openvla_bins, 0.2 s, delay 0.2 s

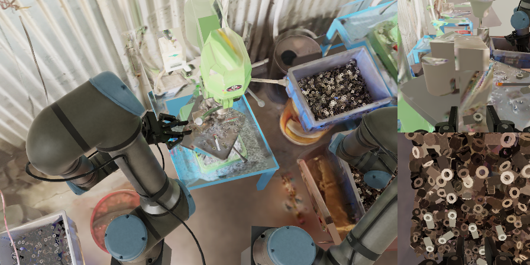R 706 218 1480, 12 57 82, 90 -41 16, 26. L -44 -17 1306, 89 -15 42, 32 88 -36, 35. Camera 1226, -1 -38 -93

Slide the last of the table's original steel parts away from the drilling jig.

128 128 128 128 128 128 75 130 128 130 128 128 128 93
